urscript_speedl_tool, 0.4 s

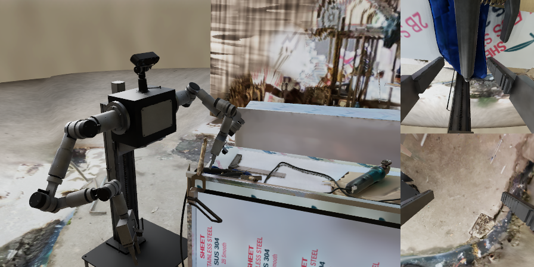R -257 964 1180, 27 95 -19, 6 -21 -98, 92. L 59 763 1637, -29 95 7, -24 0 -97, 59. Base. Camera 819, 0 34 94, 100 0 0

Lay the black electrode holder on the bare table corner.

speedl(in_tool([0.000, 0.000, 0.000, 0.00, 0.00, 0.00]), a=5) # right
rq_move(0) # right
speedl(in_tool([0.002, -0.001, 0.057, 0.00, 0.00, -0.01]), a=5) # left
rq_move(94) # left
set_base([0.000, 0.000, 0.000])
